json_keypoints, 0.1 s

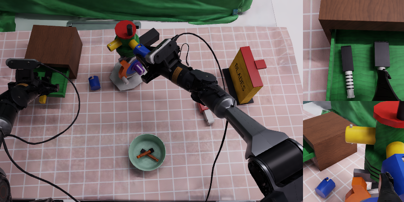R 440 15 211, 63 70 -33, 75 -67 0, 35. L 394 341 118, 66 -1 -75, -3 -100 -1, 26. Camera 10 -3 912, 37 -1 -93, 1 -100 1
{"right": {"points": [364.9, -68.9, 251.6, 419.8, 33.7, 211.5, 460.7, -2.9, 211.4]}, "left": {"points": [314.5, 341.9, 207.8, 393.1, 317.8, 117.4, 394.4, 363.7, 117.9]}}

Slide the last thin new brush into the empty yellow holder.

{"right": {"points": [365.2, -70.7, 252.4, 433.3, 20.2, 212.4, 448.2, 6.8, 212.4]}, "left": {"points": [313.5, 359.2, 204.2, 393.3, 341.8, 114.0, 392.4, 382.6, 114.5]}}
